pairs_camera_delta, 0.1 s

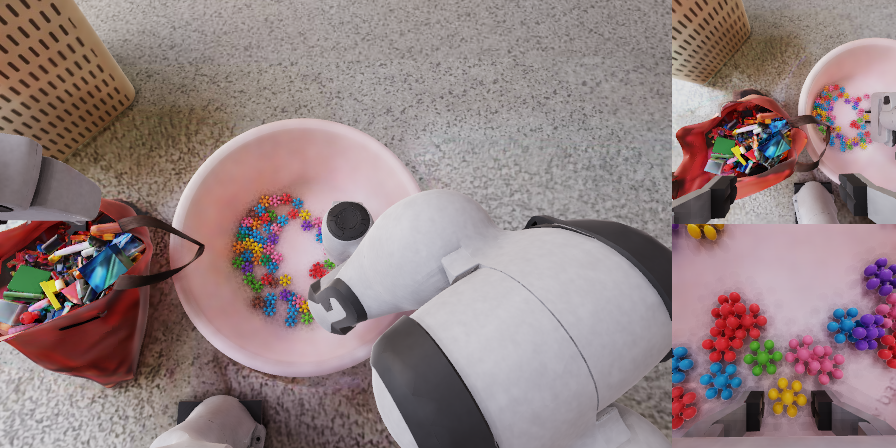R 20 72 871, 0 28 96, 5 -96 28, 36. L -354 -10 449, -2 28 96, 100 0 2, 77. Camera 871, 0 -27 -96

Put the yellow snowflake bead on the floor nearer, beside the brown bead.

R: position x=+1 y=+0 z=-3 rotation rx=+0.4 ry=+0.0 rz=+0.0 grip=-4 | L: position x=+0 y=+0 z=+0
